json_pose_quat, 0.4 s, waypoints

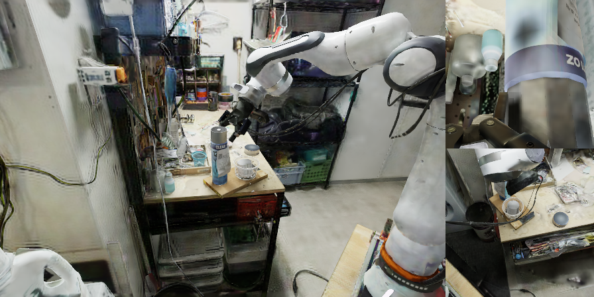R 620 84 228, 14 66 -74, -98 22 1, 88. Camera 87 641 560, 62 -65 -44, -72 -70 1
{"arm": {"position": [0.620, 0.084, 0.228], "rotation": [0.279, -0.583, 0.728, 0.228], "gripper": 0.088}}

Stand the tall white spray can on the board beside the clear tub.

{"arm": {"position": [0.625, 0.084, 0.235], "rotation": [0.275, -0.584, 0.730, 0.224], "gripper": 0.089}}
